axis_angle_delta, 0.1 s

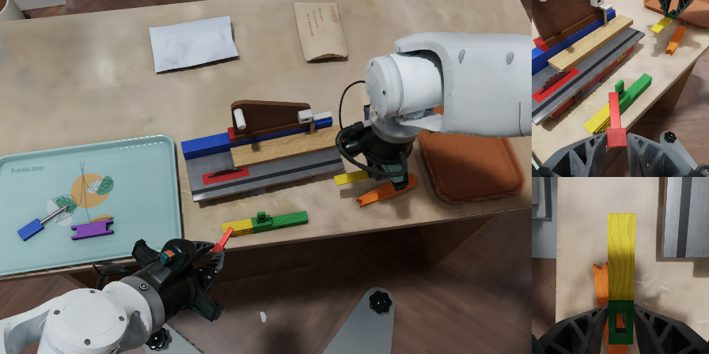R 428 -196 86, 0 0 -100, 100 10 0, 17. L 303 92 133, 52 -56 -64, -73 -69 1, 14. Camera 87 43 824, 43 -6 -90, -14 -99 0

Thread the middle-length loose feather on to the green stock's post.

right position: -1.5 6.7 1.1; rotation: 0.66 -0.04 -0.75 0.5; gripper: 0.0
left position: 0.0 0.0 0.0; rotation: 0.04 -0.74 0.67 0.1; gripper: 0.0
